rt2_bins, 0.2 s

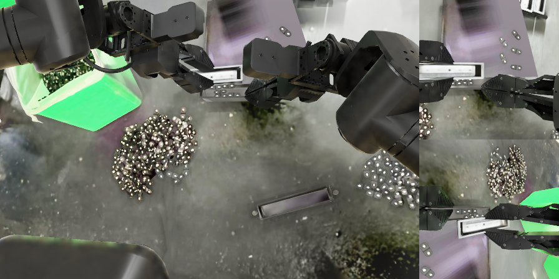R 390 -37 33, 0 65 -76, 100 0 -1, 2. L 422 51 58, 1 -29 -96, -100 -4 0, 22. Camera 146 -205 884, 18 28 -94, 5 -96 -27

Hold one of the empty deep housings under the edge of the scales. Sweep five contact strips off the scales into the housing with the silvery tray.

0 128 128 128 128 128 128 255 124 127 128 128 128 128 255
